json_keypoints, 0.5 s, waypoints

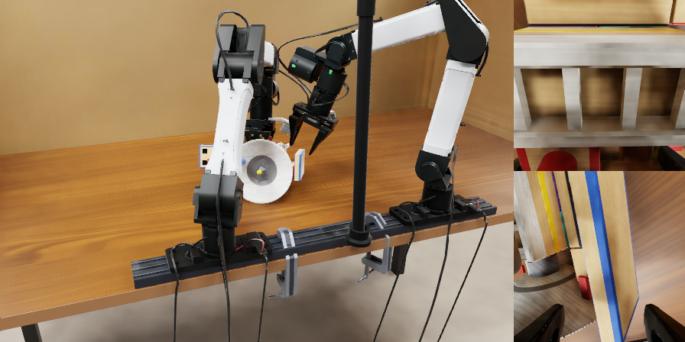R 211 -15 134, 10 33 -94, -67 -67 -30, 50. L 315 58 84, -25 12 -96, -84 47 28, 63. Camera -722 420 517, 87 -30 -40, -33 -95 -1
{"right": {"points": [199.0, -53.8, 247.3, 234.3, 8.9, 145.1, 187.2, -38.1, 123.8]}, "left": {"points": [345.3, 44.0, 198.9, 280.3, 78.0, 95.3, 350.0, 38.9, 72.1]}}

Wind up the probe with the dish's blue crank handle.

{"right": {"points": [195.4, -49.6, 245.9, 229.7, 13.2, 143.3, 183.6, -35.3, 122.2]}, "left": {"points": [345.2, 44.4, 185.9, 294.5, 69.5, 78.0, 329.9, 49.4, 65.1]}}
